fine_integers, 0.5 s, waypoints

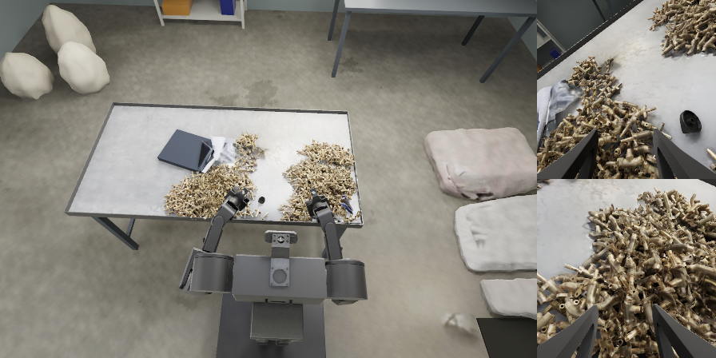R 467 -167 107, 79 18 -59, 36 -91 20, 48. L 475 172 138, 86 -32 -40, -48 -78 -40, 49. Camera -194 29 1373, 52 2 -86, 5 -100 1
46652,-16701,10650,27097,6574,14206,4819,47542,17176,13823,-23738,10235,-16918,4908

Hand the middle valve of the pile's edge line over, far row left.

49822,-10698,9009,25755,14015,9101,1663,52475,12639,17347,-21706,17304,-16012,2740
